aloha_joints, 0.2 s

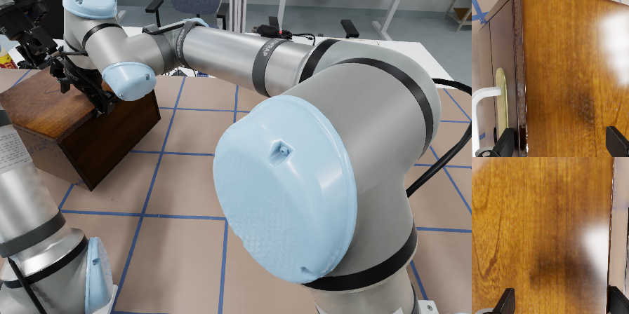R joints 135 -49 62 -132 -78 68, 484 378 254, 18 49 -85, -30 -80 -52, 88. L joints -57 -125 -58 -114 71 57, 633 515 247, -19 -50 -85, -29 -79 53, 88. Camera -33 -22 673, 65 1 -76, 4 -100 3
[-1.002, -2.175, -1.004, -1.993, 1.248, 0.994, 1.00, 2.360, -0.859, 1.075, -2.311, -1.367, 1.190, 1.00]

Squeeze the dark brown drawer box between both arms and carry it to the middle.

[-1.077, -2.032, -1.205, -1.918, 1.213, 0.927, 1.00, 2.311, -1.055, 1.365, -2.417, -1.341, 1.147, 1.00]
